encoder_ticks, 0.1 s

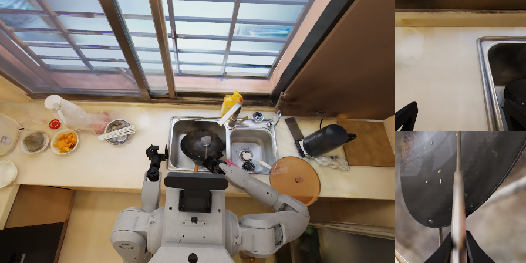R joints -10 -49 54 122 -125 8 -55, 362 -57 12, 32 39 -86, -54 -67 -50, 14. L joints -32 3 2 -125 3 27 -1, 438 245 86, 92 2 -39, 2 -100 -1, 89. Camera 76 2 1281, 37 0 -93, 4 -100 1
1938,1494,2664,3442,622,2134,1419,14,1685,2078,2074,622,2084,2351,2040,89

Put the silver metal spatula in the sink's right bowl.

1938,1494,2664,3442,622,2134,1419,0,1687,2079,2076,621,2086,2355,2042,89
